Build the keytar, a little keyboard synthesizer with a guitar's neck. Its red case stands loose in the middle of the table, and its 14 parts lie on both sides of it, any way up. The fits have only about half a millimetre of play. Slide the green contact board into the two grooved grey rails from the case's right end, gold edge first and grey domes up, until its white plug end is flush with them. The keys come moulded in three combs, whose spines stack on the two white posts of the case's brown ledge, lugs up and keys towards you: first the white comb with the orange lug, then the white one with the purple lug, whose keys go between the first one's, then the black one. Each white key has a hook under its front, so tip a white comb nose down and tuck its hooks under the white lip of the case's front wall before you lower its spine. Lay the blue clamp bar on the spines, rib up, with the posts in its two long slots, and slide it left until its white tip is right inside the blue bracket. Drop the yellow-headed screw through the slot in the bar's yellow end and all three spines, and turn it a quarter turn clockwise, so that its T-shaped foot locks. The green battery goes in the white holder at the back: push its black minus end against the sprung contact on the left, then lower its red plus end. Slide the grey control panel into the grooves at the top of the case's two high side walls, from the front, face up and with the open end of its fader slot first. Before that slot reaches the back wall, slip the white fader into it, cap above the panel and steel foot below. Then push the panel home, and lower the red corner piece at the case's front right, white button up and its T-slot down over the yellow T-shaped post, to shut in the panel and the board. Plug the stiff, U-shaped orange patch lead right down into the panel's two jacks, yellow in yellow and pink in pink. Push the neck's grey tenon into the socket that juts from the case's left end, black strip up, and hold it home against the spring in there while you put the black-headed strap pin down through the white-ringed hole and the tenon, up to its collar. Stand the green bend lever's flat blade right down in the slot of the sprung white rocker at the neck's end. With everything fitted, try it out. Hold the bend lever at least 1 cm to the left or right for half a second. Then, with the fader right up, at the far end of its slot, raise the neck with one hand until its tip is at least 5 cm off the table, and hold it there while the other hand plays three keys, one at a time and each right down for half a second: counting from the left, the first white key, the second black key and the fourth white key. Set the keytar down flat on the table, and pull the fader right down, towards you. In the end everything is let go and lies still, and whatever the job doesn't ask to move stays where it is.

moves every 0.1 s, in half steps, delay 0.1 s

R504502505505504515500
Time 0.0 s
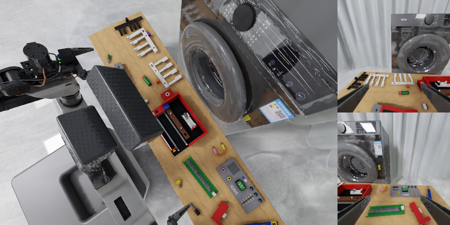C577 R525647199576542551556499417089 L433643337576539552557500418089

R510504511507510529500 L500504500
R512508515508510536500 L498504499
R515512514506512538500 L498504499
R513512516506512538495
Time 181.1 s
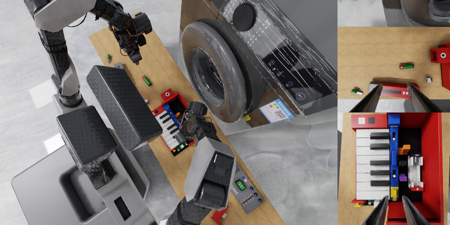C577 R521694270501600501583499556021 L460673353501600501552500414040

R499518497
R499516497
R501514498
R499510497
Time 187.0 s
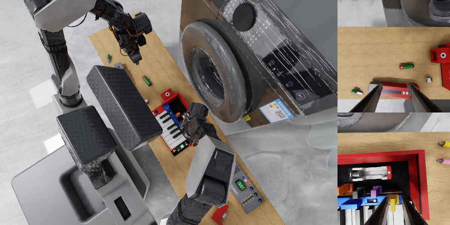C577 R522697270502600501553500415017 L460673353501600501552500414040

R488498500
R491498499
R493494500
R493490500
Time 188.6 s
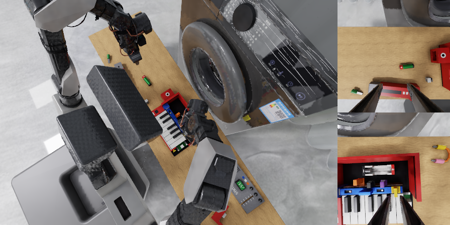C577 R519689271500600501554500416008 L460673353501600501552500414040

R482510520500498500496
R486514517
R486512517498498499500
R488510514
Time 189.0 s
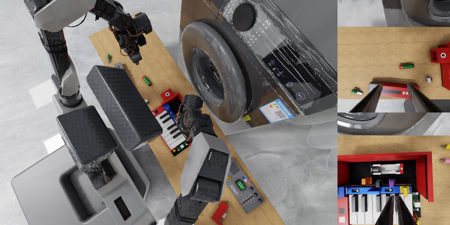C577 R516691276500600500555500416000 L460673353501600501552500414040

R490510512
R491510511
R491508511500498500500
R491508511
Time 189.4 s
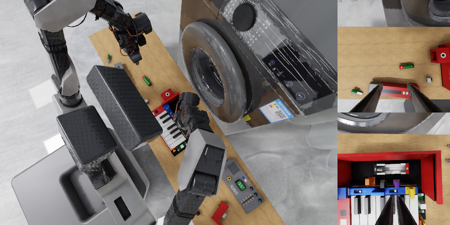C577 R514692278500600500555500417000 L460673353501600501552500414040

R493506507
R498504503
hold
hold
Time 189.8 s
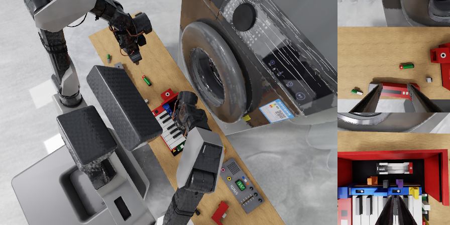C577 R513693279500600500556500417000 L460673353501600501552500414040

hold
R500510500
R500520500
R500518500
R501518498
R502516501
R502518501
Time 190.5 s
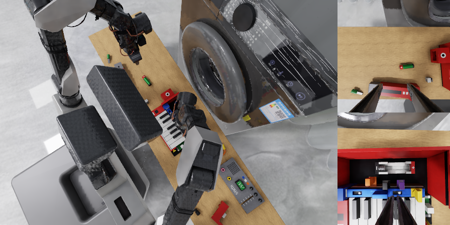C577 R513696279501600500556500417000 L460673353501600501552500414040

R499514502
R498510503
R496506507
R497504508
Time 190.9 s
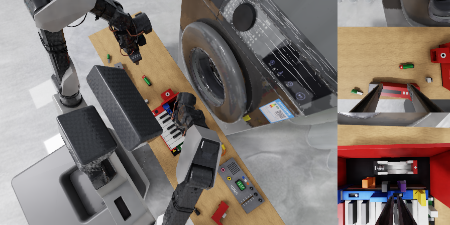C577 R513698280501600500556500417000 L460673353501600501552500414040

R496502507
R496500507
R497500505
R497500505
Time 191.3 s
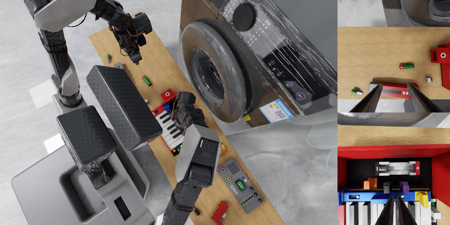C577 R512698280501600499556499417000 L460673353501600501552500414040

R496500502
R496500502
R498500503
R496500502
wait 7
R502498497
R507498493
R507472493
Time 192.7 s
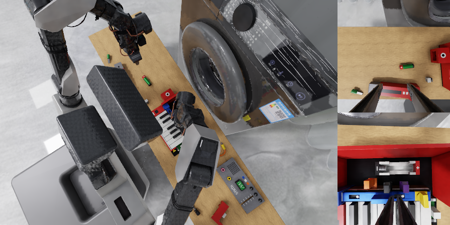C577 R512698280501600500556500417000 L460673353501600501552500414040

R509450494
R510456495
R515478495
R514496490
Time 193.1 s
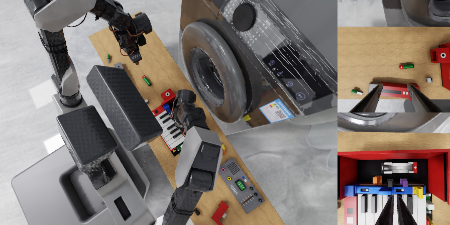C577 R512692281500600502556502417000 L460673353501600501552500414040

R513502487
R512502489
R512502489
R511502490
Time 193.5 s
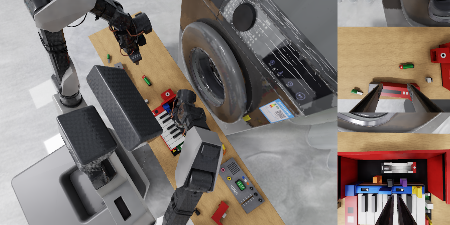C577 R512692280500600501556501417000 L460673353501600501552500414040

R508500495
R504498498
hold
hold
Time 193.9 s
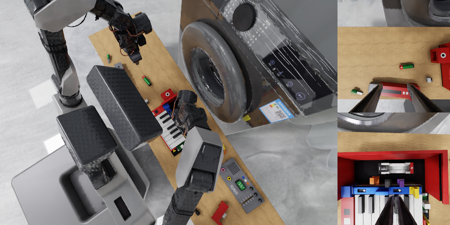C577 R513692280500600500556500417000 L460673353501600501552500414040

hold
L503506495501514503500
L508514491501530506500
L513520487502538508500
L513520487502538508500
L514520485500536507500
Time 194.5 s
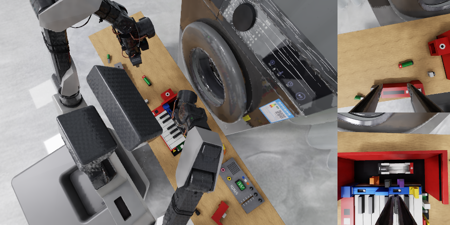C577 R513692280500600500556500417000 L461676352497600502533503406040

L514520485500536507500
L514520485500538507494
L513520487500538507494
L513520487502536508494
